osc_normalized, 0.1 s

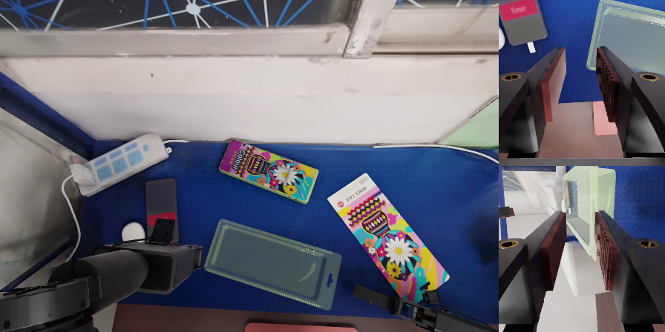R 354 -47 66, 32 92 -23, -7 -22 -97, 23. L 419 291 193, 14 -1 -99, -6 -100 0, 26. Camera 398 144 771, 30 6 -95, 4 -100 -5

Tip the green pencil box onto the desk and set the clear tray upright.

done
